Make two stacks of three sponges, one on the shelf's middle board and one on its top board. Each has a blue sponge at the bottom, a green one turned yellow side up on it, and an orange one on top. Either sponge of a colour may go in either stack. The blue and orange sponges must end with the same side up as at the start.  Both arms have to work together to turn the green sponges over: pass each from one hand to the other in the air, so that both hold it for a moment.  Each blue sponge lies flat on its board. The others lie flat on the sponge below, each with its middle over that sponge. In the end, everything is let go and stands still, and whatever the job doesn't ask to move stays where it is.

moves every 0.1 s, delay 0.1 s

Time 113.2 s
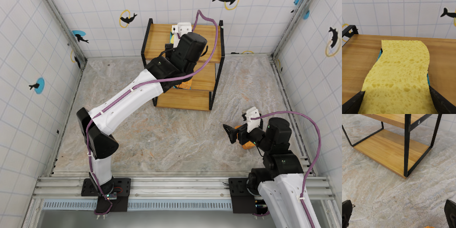C560 R554671340454542578586501551095 L503618389497531595600501503056

L499496497
L498496497
L498496498
L498496498
L499498499
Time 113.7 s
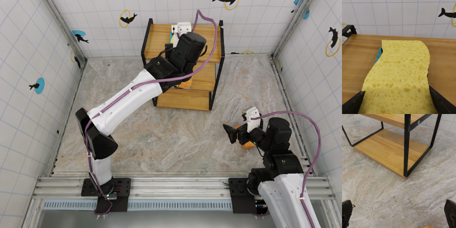C560 R554671340454542578586501550095 L504618389498531595600501502056

L499498499
L499498499
L499498499500500500540
L499498499500500500540
L499498499500500500532
hold
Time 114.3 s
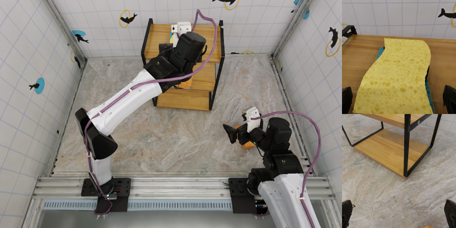C560 R554671340454542578586501550095 L503618389498531595600500502095

hold
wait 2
R507503496498501498500 L500493486
R515507492496501496500 L500486473
R520510488494502494500 L499480463
R518513483492500494500 L497478456
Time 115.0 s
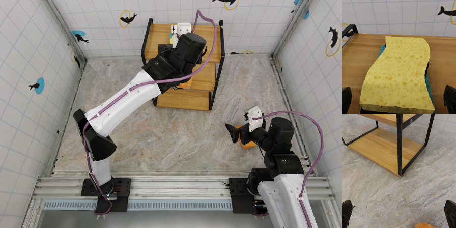C560 R560671340461544581589497545095 L504616383500532595600502499095

R513516479491497494500 L492480455500497499500
R512517478491497495500 L476487463499496499500
R511518477490496496500 L465493470498496500500
R509519477491496497500 L455500482497496501500
R507520478491495499500 L452505492496497502500
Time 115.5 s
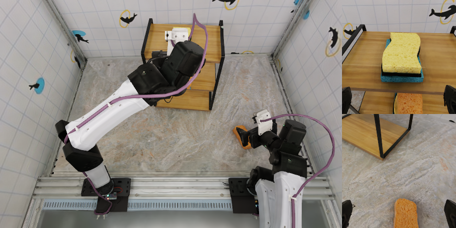C560 R571675336471553580592491539095 L497608367503533594600500497095

R504521479492495500500 L454511500496497502500
R503521480493494503500 L458516506494499503500
R501521481494494504500 L463517508494501503500
R500521482495495506500 L466515510495502502500
R495521484497494507500 L468514508495503501500
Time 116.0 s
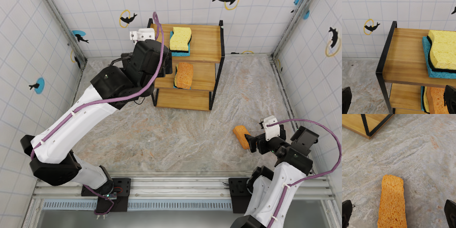C560 R580682331477561576593490536095 L475609368497537593600501502095

R492522487498494508500 L473510507496503500500
R488523489498495510500 L480507507497503500500
R486522489498495511500 L486507507497504500500
R486517491499496510500 L491509507497504500500
R485514493499497510500 L494510506497503500500
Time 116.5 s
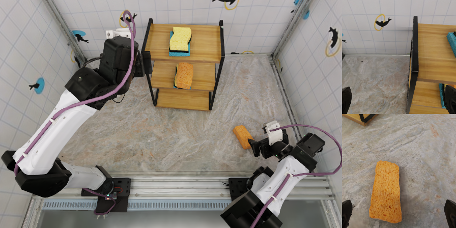C560 R584688329476562575592491537095 L462609368498540591600501502095

R483513494499497510500 L496509504498503500500
R484512495500498510500 L497508504
R485512496500499510500 L497507503
R485511497500499510500 L497505504
R486511497500499510500 L497506504498501500500
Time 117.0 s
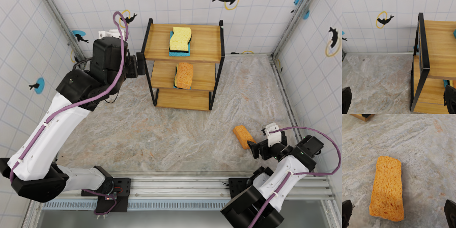C560 R583691328475562574592492538095 L458610368499541591600501501095

R486510498500499510500 L497506505
R486509497499499510500 L500507505
R485507497499499510500 L502507504
R486506496499500510500 L503507504
R485506496499500511500 L502507503
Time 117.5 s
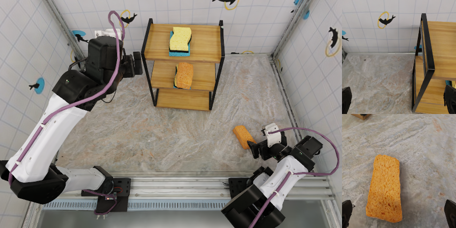C560 R584692329475562575592491538095 L457610368499542591600500501095

R485507495499500511500 L502507503
R486505496499499509500 L502506503
R490502497499499507500 L502505503
R493501497499500505500 L501504503
R495501497499500503500 L501504503
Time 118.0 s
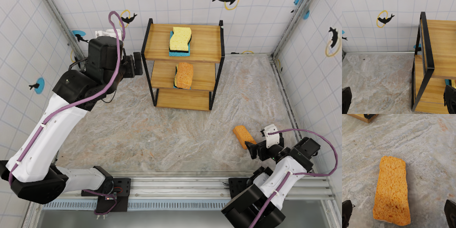C560 R581693328471560575592497538095 L457610368500542591600500500095

R496502498 L501504503
R498501499 L502502502
L502501502
L502501502
L502500502
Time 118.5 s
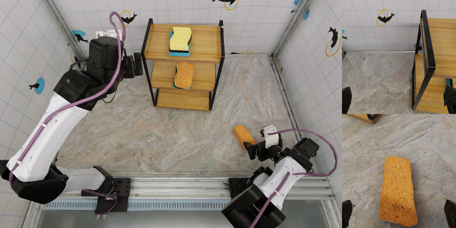C560 R580693328469560574593500538095 L457612368499543590600501500095

L501499501
hold
L500498500
L500498500
L500498500
L500498500
L500498500
L500498500
hold
R498511505 L500498500
R496520510
R497520511
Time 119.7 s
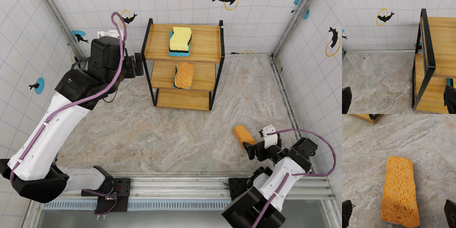C560 R576698328465561571591503541095 L457612369499543590600501500095

R506516513501504498500
R511511514503505496500
R510511513503504496500
R508510511503503497500
R508508510503502497500
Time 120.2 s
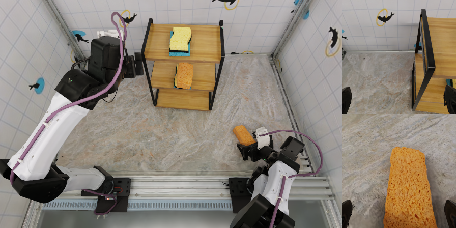C560 R575704330467561572592504539095 L457612369499543590600501500095

R508505509503502497500
R507505508503502497500
R506505507503501497500
R506507506502501497500
R506505506502501497500
